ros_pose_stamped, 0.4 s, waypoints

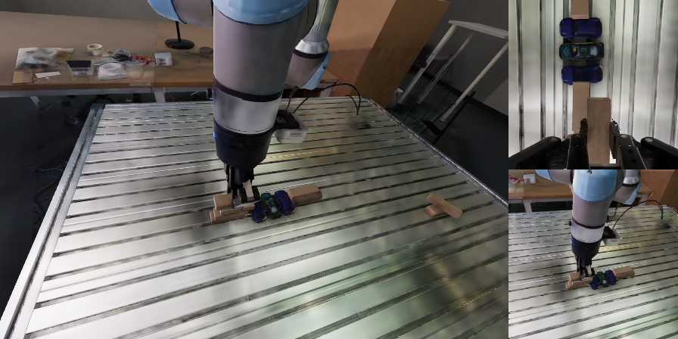R 477 -203 108, -1 -1 -100, 100 2 -1, 25. Camera 688 -270 415, -64 29 -72, 29 95 12
pose: {position: {x: 0.4768, y: -0.2032, z: 0.1085}, orientation: {x: 0.701, y: 0.713, z: -0.008, w: 0.002}}
gripper: {position: 0.0248}

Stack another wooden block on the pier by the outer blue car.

pose: {position: {x: 0.4807, y: -0.1707, z: 0.1007}, orientation: {x: 0.697, y: 0.717, z: -0.005, w: 0.000}}
gripper: {position: 0.0000}
